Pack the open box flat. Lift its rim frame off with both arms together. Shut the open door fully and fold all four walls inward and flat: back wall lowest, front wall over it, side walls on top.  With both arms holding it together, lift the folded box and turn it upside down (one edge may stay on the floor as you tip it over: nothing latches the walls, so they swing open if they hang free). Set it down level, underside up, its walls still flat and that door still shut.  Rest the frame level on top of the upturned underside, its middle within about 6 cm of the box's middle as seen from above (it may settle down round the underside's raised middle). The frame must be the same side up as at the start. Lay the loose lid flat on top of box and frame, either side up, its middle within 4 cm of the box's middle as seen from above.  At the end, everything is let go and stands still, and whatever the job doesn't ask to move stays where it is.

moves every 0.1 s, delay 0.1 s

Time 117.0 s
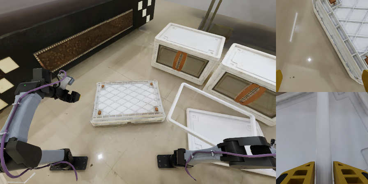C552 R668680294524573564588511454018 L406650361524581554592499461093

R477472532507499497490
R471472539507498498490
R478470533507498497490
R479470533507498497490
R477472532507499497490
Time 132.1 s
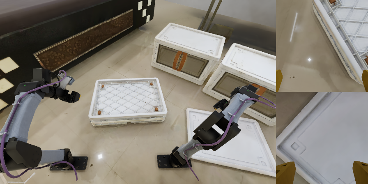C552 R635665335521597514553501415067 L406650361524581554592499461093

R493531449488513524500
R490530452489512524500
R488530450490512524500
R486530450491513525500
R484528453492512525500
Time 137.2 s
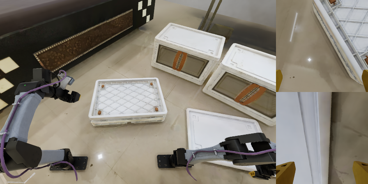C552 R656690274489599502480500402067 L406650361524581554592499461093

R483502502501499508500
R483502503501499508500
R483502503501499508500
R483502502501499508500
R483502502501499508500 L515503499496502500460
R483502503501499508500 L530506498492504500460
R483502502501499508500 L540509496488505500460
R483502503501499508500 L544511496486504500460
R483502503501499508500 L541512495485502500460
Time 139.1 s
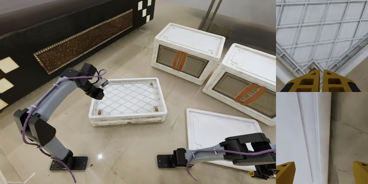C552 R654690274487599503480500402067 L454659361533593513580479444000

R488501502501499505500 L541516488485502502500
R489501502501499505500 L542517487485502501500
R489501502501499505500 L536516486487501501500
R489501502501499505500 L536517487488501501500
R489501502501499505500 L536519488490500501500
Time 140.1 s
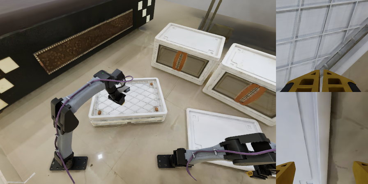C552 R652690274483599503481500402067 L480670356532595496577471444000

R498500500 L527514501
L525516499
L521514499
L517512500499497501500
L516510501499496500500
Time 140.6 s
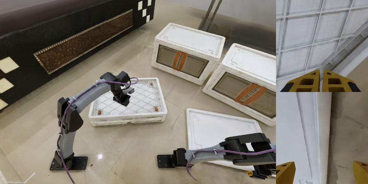C552 R652690274483598503481500402067 L487673356533594495578470445000

L510508501500498501500
L504506502
L499505502500501501500
L498505502
L499505501
L500505500
L500505500
L500505500
L500505500
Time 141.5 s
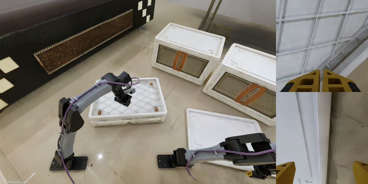C552 R651690274482598503481500402067 L488673356533594496578470446000

L500505500
L500505500
L500505500
L500505500
L500505500
L500504500
L500504500
L500504500
L500511497
L500517493
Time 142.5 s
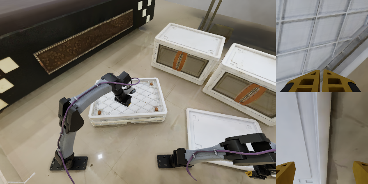C552 R651690274482598503481500402067 L488675356533594496578470445000

L500522490
L500517491
L504505490503499498500
L505496489504499497500
L505491486504499497500
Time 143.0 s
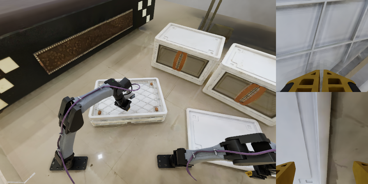C552 R651690274482598503481500402067 L487684353531595493578471445000

L504491484502499498500
L502492484
L501491484
L499491484
L499491484
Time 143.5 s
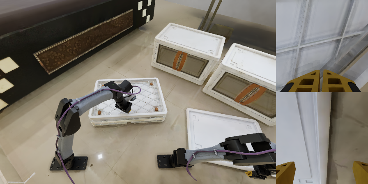C552 R651690274482598503481500402067 L489684349532594494577470444000

L498491484
L498491483
L498491482
L498491484
L498491487
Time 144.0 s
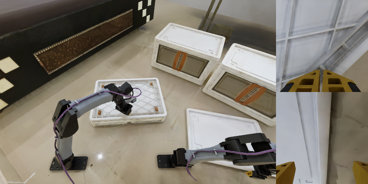C552 R651690274482598503481500402067 L489684346532594494577470444000

L498491491501497500500
L497478494501497500500
L497465497
L491453500502497500540
L486444503503496499540
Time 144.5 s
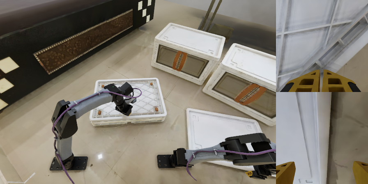C552 R651690274482598503481500402067 L490679346533594496577470444014

L469456502504495501540
L455465502506494502540
L446468505508494501540
L455475502507495501528
L457480502507496501512
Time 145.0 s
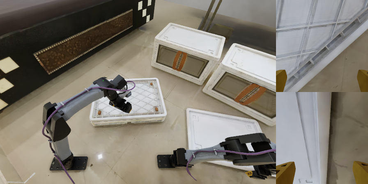C552 R651690274482598503481500402067 L479668349534594504580474447089

L457484502508497501500
L450484504509496502500
L461481506509497500500
L463479508511497499500
L462481507511497499500
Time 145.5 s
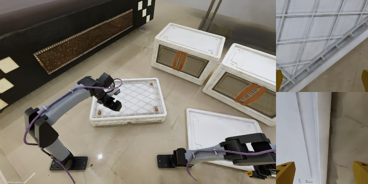C552 R651690274482598503481500402067 L464665350531594511583479449092

L455482508512496500500
L464481507511497499500
L465481508512498499500
L463482508512498499500
L456483509512497499500
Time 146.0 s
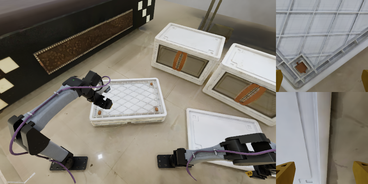C552 R651690274482598503481500402067 L449662353529593521586484452092

L466482507511497499500
L467482507512498499500
L466482507512498499500
L458482508513497499500
L467482506511498499500
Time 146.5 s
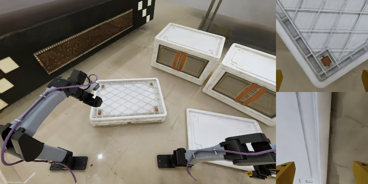C552 R651690274482598503481500402067 L433659356526591532590490457092

L471482505512500498500
L470482506512500498500
L462481507513498497500
L472481505512499498500
L476481504512501498500
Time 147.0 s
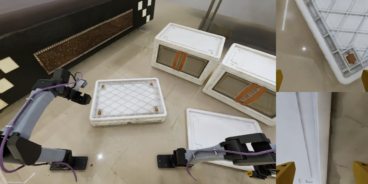C552 R651690274482598503481500402067 L417656359523588542592495462092

L479483504511502498500
L477483504511501497500
L479484504510500498500
L487484502510501498500
L491484501509502498500
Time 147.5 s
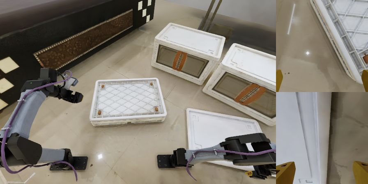C552 R651690274482598503481500402067 L407654361522585548593497463092

L495485500508502498500
L497482500510503498500
L499479500512505499500
L502482499509503499500
L504488498506501498500
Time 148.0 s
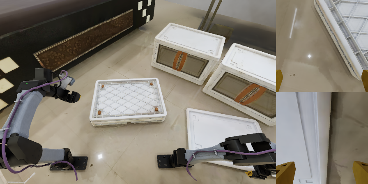C552 R651690274482598503481500402067 L404652362522583551592499461092

L506492497503499497500
L506493498503499497500
L505492498503499497500
L504493497503499497500
L504492498503499497500
L504492498503499497500
L504492498503499497500
L504492498503499497500
L505492498503499497500
L504493498503499497500
L503493498503499498500
L503494498
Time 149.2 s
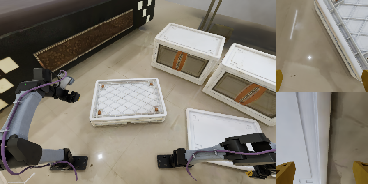C552 R651690274482598503481500402067 L405651361523582552592499462092

L503495499
L503495499
L503495499
L503494499
L503494499
L503495499
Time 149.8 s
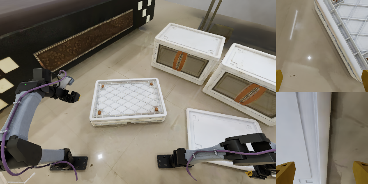C552 R651690274482598503481500402067 L405651361523582553593499462092

L502496500
L502497500
L502497500
L502497500
L502497500
L502497500
L502497499
L502498499
L501498500
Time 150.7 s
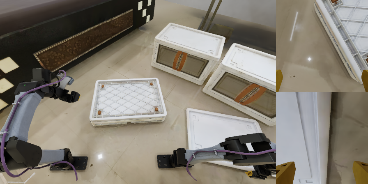C552 R651690274482598503481500402067 L405650361523581554593499462092

L501499500
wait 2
R499511500
R497523499
R497530499
R499531499
R505527499499500497500
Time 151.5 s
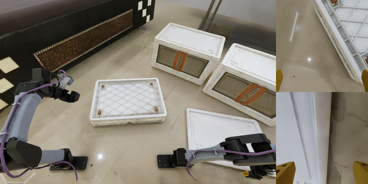C552 R649697274480598504481500402067 L405650361523581554593498462092

R506527499499500496500
R505528499
R504526499
R505522499
R504519499499500498500
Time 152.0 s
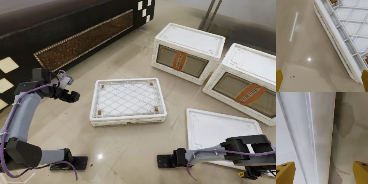C552 R650704274481598504481500402067 L405650361523581554593498462092

R503517500
R501516500500500500500
R501509500
R501502500500500499500
hold
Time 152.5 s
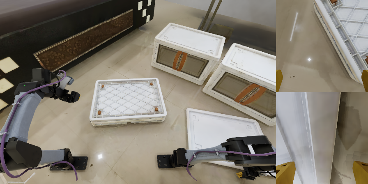C552 R650706274480598504481500402067 L405650361523581554593498462092

hold
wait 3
R501499500499500498460
R501499500499500498460
R501499500500500498460
R500498500499500499472
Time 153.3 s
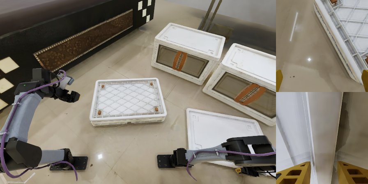C552 R650707274481598505481501402024 L405650361523581554593498462092

R500498499499500499477
R500498498499500499477
R500498498499500499477
R500498498
R500498498
R500498498
R500498499
R500498498
R500498499
R500498499
R500498499
R500498499
R500498499
R500498499
R501498499
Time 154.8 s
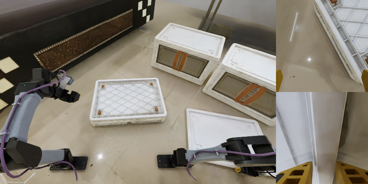C552 R650707274481598505480501402024 L405650361523581554593498462092

R501498499
R502498500
R502497494500501499490
R503496489
R504494484501503498490
R505493481501503498490
R506491482502502498490
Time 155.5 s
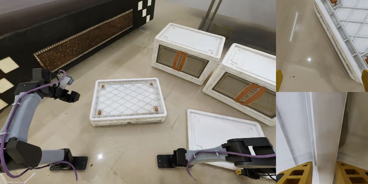C552 R649707270481598505477501403024 L405650361523581554593498462092

R508488484503502498490
R509480489506502497490
R508474494509502497490
R503470502513502498490
R498465511517502498490
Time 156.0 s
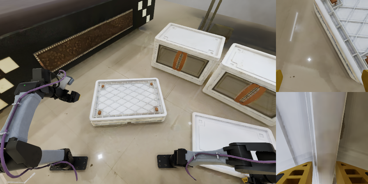C552 R653702261487599505472502404024 L405650361523581554593498462092

R493461520520502498490
R491456526522503496490
R488450530522503494490
R488446532521504492490
R485446534521504492490
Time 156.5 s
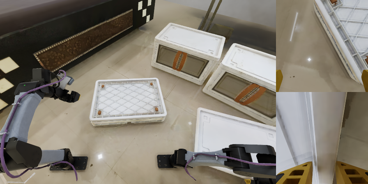C552 R650692262491598518468514406024 L405650361523581554593498462092

R482451536522504494490
R479456537522504495490
R479459537523504496490
R484467532520503497490
R491475527517502498490
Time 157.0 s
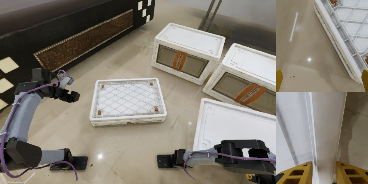C552 R644680267499595530465528410024 L405650361523581554593498462092

R496482523514501498490
R497486522513501499490
R497486521512501499490
R498485520512501499490
R498485520512501499490
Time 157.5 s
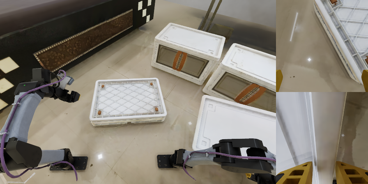C552 R643679268499595531465529411024 L405650361523581554593498462093

R498485520512501499490
R498485520512501498490
R498485520512501498490
R498485520512501498490
R499484520512501498490
R499484520512501498490
R499485518511501498490
R500486517510500498490
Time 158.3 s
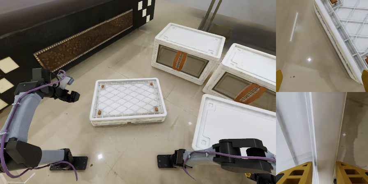C552 R643679268499594533464531412024 L405650361523581554593498462093

R500486516510500498490
R500486516510500498490
R500486516510500498490
R501487516509500498490
R501487515509500498490
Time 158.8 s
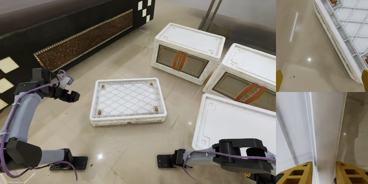C552 R643679269499594534464531412024 L405650361523581554593498462093

R501487515509500497490
R501487515509500498490
R501487515509500498490
R501487515509500498490
R501487515509500497490
R494480526511501496490
R486474536512501495490
R485474537512501495490
R483473542513501495490
R483475545514500496490
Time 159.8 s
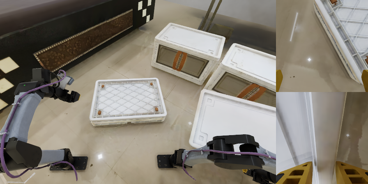C552 R636672276504592538466537413024 L405650361523581554593498462093

R485481540514501497490
R485479542513501497490
R484477544514501497490
R486480540513501498490
R486478542513500498490
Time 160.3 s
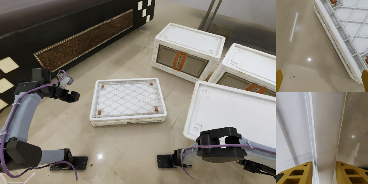C552 R629666287506590544469543415024 L405650361523581554593498462093

R485478544512500498490
R488482541511500499490
R486480543511499500490
R486480544511499500490
R489483540511499500490
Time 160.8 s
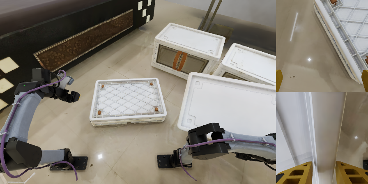C552 R622660297506588546473546415024 L405650361523581554593498462093

R487482542510498500490
R487481544510498500490
R489484540509498501490
R487483541509498501490
R487483542508498501490
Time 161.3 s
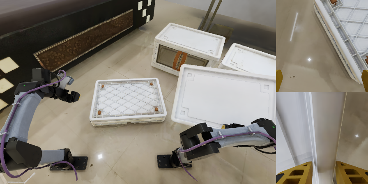C552 R615656309503588548478548415024 L405650361523581554593498462093

R490484539508498500490
R488483539507497499490
R487482540507497498490
R490483536507498497490
R489482536506497496490
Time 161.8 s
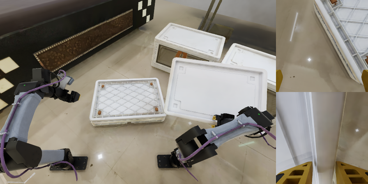C552 R603653323494587549483548414024 L405650361523581554593498462093

R489481537505498495490
R493483534505499495490
R491481536506498494490
R491479537507498492490
R495480535507499491490
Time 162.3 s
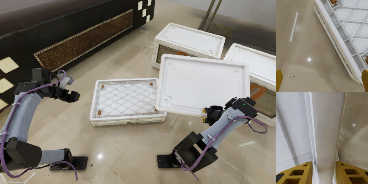C552 R591652331487589545487543411024 L405650361523581554593498462093

R492479538508498491490
R492479540509498490490
R496480538510499490490
R492480539511498490490
R489481540512499490490
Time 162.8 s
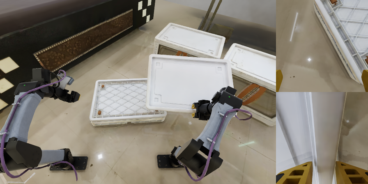C552 R581652336483590540493539408024 L405650361523581554593498462093

R492482539512499490490
R487484539512498491490
R485487539512499492490
R488488537512500492490
R483489537512500493490
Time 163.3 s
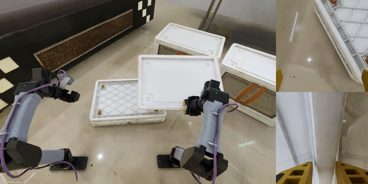C552 R568652340481591536502537407024 L405650361523581554593498462093

R481490537511500493490
R484490537511501493490
R480491537511500495490
R478493538511501495490
R481493538511502495490
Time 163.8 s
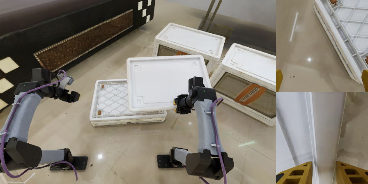C552 R556653341481593532508534406024 L405650361523581554593498462093

R477494541512501496490
R474495545512502497490
R477494546513502497490
R472494546514501498490
R468492547515502499490
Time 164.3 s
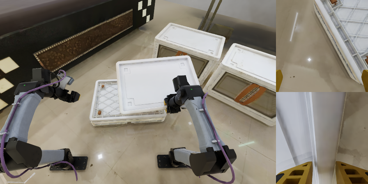C552 R544655342479594526515530406024 L405650361523581554593498462093

R469491547515502499490
R465491547515502501490
R462490548515502501490
R463487548516502502490
R458485547517502503490
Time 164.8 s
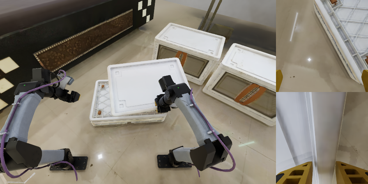C552 R530659343479596520520524405024 L405650361523581554593498462093

R455484546518502504490
R456484545518502504490
R454486541516502505490
R452489537514502505490
R456489535513502504490
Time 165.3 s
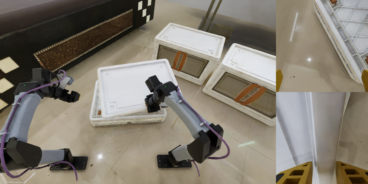C552 R516661344476596517523522405024 L405650361523581554593498462093

R453493533512502504490
R451496532511502504490
R460494532512503505490
R466496533512503505490
R472496533512503505490
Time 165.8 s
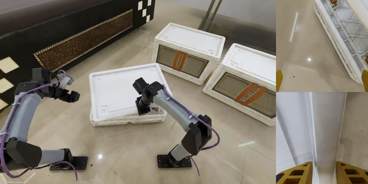C552 R506665341477597510526516405024 L405650361523581554593498462093

R472500532510503505490
R471504530509501504490
R471506529509501505490
R471507528508501505490
R474502528510501506490
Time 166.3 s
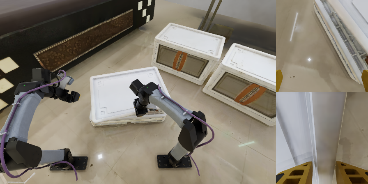C552 R503670341479598505525511404024 L405650361523581554593498462093

R480501524509501504490
R485499520508501502490
R488499518507500501490
R490500516506500500490
R492501513505500499490
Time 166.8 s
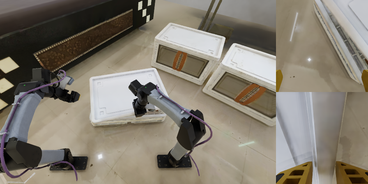C552 R502671341479598504525509403024 L405650361523581554593498462093

R493501512504500499490
R494502511504500498490
R493502512504500499490
R492501514506500499490
R490501516506500500490
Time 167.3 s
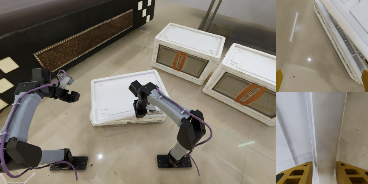C552 R504671339482598500525505403024 L405650361523581554593498462093

R490501517507500500490
R489501518507500500490
R489501518507500500490
R489501518507500500490
R489500518507500501490
R489500518508500501490
R489500518508500501490
R489500519508500501490
R489500519508500501490
R489500519508500501490
R489500518508500501490
R500500500500500500490
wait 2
R499500504
